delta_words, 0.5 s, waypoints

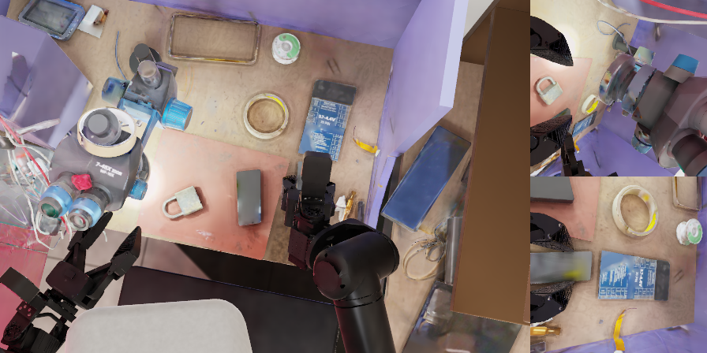R 84 1244 202, 7 85 53, 99 0 -12, 43. L -252 1135 110, 54 20 82, 79 -46 -41, 70. Camera 1254, 0 99 17, 100 0 0

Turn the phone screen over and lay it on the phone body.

R left 10 up 35 near 5 tipaway 0 close 43 L right 20 up 10 near 10 tipnear 3 cw 2 tipright 12 open 1
